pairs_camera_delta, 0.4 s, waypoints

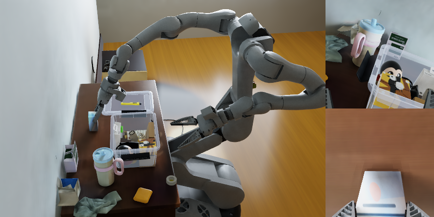R -358 40 1994, -44 76 47, 10 56 -82, 60. L 61 122 1689, -91 38 15, -24 -78 58, 119. Camera 1242, 0 -83 -56

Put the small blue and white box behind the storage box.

R: position x=-1 y=+2 z=+2 rotation rx=+0.2 ry=-0.3 rz=+0.2 grip=+27
